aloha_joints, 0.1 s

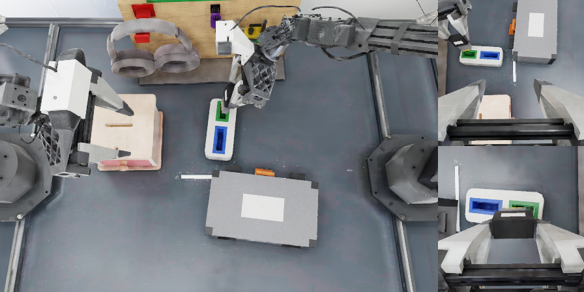R joints -36 13 17 37 47 -53, 167 -44 107, -23 49 -84, 97 2 -25, 46. L joints 0 -32 29 4 50 1, 8 135 305, 2 -69 -72, -100 2 -5, 60. Camera -163 -9 792, 30 -1 -96, 0 -100 1
[0.004, -0.566, 0.500, 0.065, 0.872, 0.017, 0.97, -0.622, 0.226, 0.292, 0.644, 0.825, -0.916, 0.74]

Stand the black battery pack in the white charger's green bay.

[-0.003, -0.556, 0.515, 0.057, 0.848, -0.003, 0.96, -0.632, 0.249, 0.295, 0.688, 0.803, -0.953, 0.48]
